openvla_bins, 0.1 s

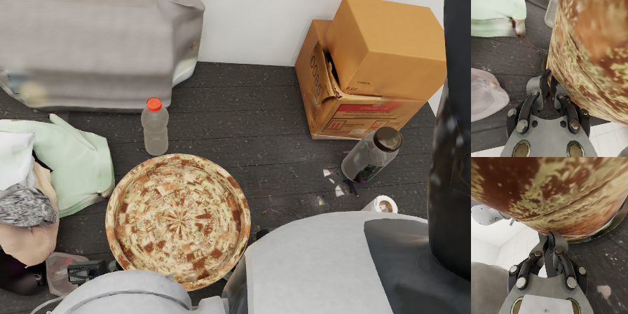R -33 262 771, -99 -11 7, 11 -42 90, 0. L -237 232 755, 5 -63 78, 97 -14 -18, 0. Camera 855, 16 -52 -84

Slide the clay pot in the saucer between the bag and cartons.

129 127 128 128 129 129 0 127 128 128 128 128 128 0
